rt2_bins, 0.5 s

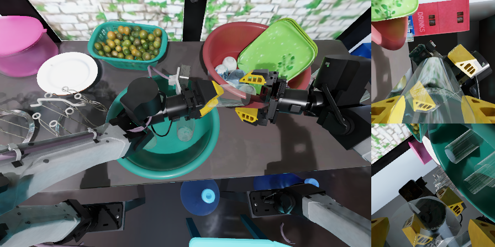R 277 -148 242, 39 86 -32, -62 -1 -79, 73. L 276 -77 242, 23 -97 2, -9 0 100, 51. Camera 65 29 570, 39 -7 -92, -7 -100 4

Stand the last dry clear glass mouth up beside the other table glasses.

0 129 134 129 129 127 127 59 128 128 128 128 128 128 148
